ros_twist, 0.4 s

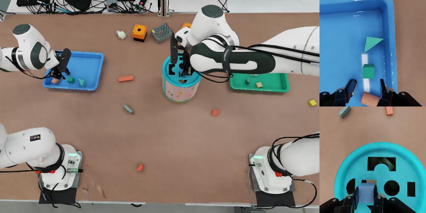R 391 -89 225, -1 17 -99, 100 1 -1, 29. L 459 570 87, 0 0 -100, -99 16 0, 52. Camera -98 3 1024, 36 2 -93, 1 -100 -2

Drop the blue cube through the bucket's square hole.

right_twist: {linear: {x: -0.001, y: 0.000, z: 0.000}, angular: {x: 0.00, y: 0.00, z: 0.00}}
right_gripper: {position: 0.000}
left_twist: {linear: {x: 0.000, y: 0.000, z: 0.000}, angular: {x: 0.00, y: 0.00, z: 0.00}}
left_gripper: {position: 0.052}
